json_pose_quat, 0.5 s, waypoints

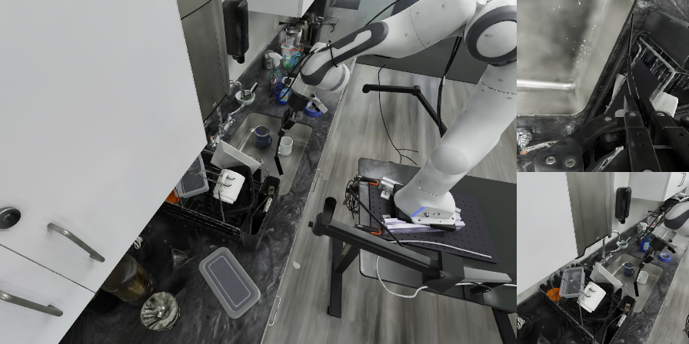R 572 -82 396, 31 41 -86, -25 90 34, 8. Camera 479 675 1067, 15 -62 -77, -97 -24 0
{"arm": {"position": [0.572, -0.082, 0.396], "rotation": [0.183, -0.095, 0.958, 0.197], "gripper": 0.008}}

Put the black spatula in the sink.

{"arm": {"position": [0.616, -0.105, 0.181], "rotation": [0.026, 0.066, 0.990, 0.122], "gripper": 0.000}}
